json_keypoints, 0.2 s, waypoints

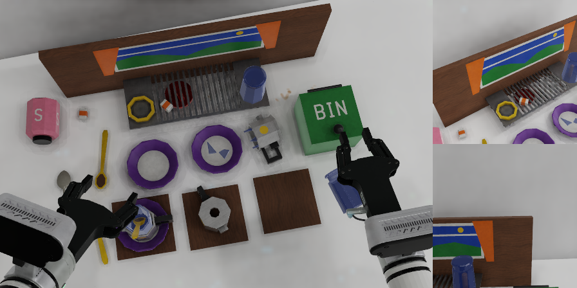R 381 -201 142, 96 2 -27, 2 -100 1, 29. L 349 176 188, 63 -39 -67, -52 -86 0, 62. Camera 174 51 929, 29 -5 -96, -16 -99 0
{"right": {"points": [265.6, -202.7, 173.7, 380.7, -176.1, 141.4, 381.7, -225.2, 142.0]}, "left": {"points": [273.0, 222.0, 268.7, 327.8, 140.7, 188.3, 370.2, 210.9, 187.9]}}

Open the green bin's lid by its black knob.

{"right": {"points": [280.6, -199.9, 155.1, 394.6, -173.8, 119.2, 395.6, -221.5, 119.3]}, "left": {"points": [272.8, 222.0, 268.5, 327.8, 140.6, 188.3, 370.1, 210.8, 188.0]}}
